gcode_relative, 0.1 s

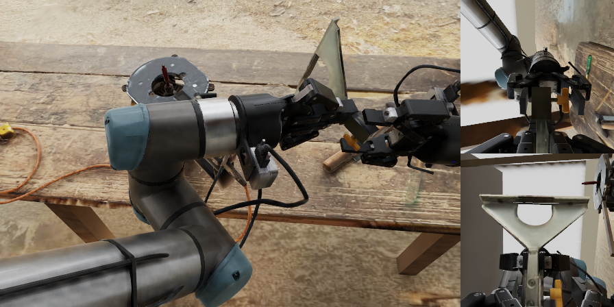R 421 -119 326, -15 96 24, 1 24 -97, 66. L 441 -99 345, 39 -90 -22, 1 24 -97, 14. Camera 84 2 756, 55 10 -83, 12 -99 -5

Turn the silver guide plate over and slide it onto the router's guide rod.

T1 G91 G1 X0.0 Y0.0 Z0.0 A-0.5 B-0.2 C0.0 S25.6
T2 G91 G1 X0.0 Y0.0 Z0.0 A0.0 B0.0 C0.0 S0.1
